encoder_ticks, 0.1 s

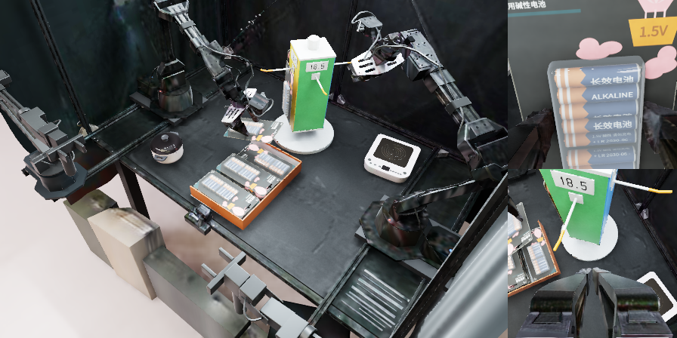R joints -27 -32 14 2 71 -1, 131 -191 355, 23 55 -80, 92 -39 -1, 0. L joints -13 2 21 23 53 -29, -25 64 144, 25 -32 -91, -97 -14 -22, 50. Camera -758 -557 963, 53 44 -73, 64 -77 0
1743,1688,2211,2065,2852,2040,0,1901,2073,2283,2306,2652,1724,50

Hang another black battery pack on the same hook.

1743,1688,2211,2065,2852,2040,0,1833,1991,2378,2467,2624,1500,37
